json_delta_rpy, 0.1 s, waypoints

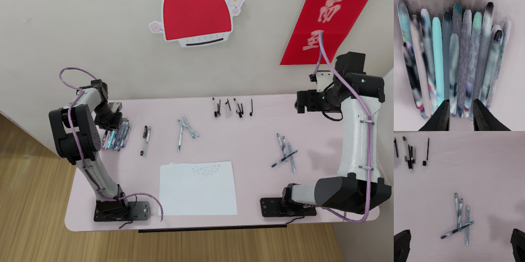R 275 -359 300, 43 -1 -90, -2 -100 0, 90. L 342 380 61, -2 0 -100, -9 -100 0, 20. Camera -160 25 934, 48 0 -88, -2 -100 -1

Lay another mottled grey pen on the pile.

{"right": {"position": {"x": 0.0, "y": 0.1, "z": 0.1}}, "left": {"position": {"x": 1.8, "y": -30.7, "z": 25.2}, "rotation": {"roll": -0.2, "pitch": -0.3, "yaw": 6.2}, "grip": 0.31}}
